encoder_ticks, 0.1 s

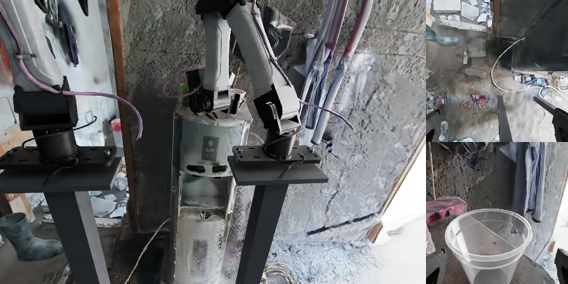R joints 33 128 33 73 82 22, 353 -201 70, 64 -77 -5, -77 -64 -1, 89. L joints 14 76 90 -79 6 10, 276 278 305, 45 0 -89, 3 -100 1, 90. Camera -415 -1 286, 88 -16 -46, -14 -99 7
2419,3505,2427,2881,2984,2295,89,2202,2907,3076,1149,2116,2164,90

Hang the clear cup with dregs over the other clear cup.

2396,3534,2457,2857,2952,2312,89,2202,2907,3076,1149,2116,2164,90
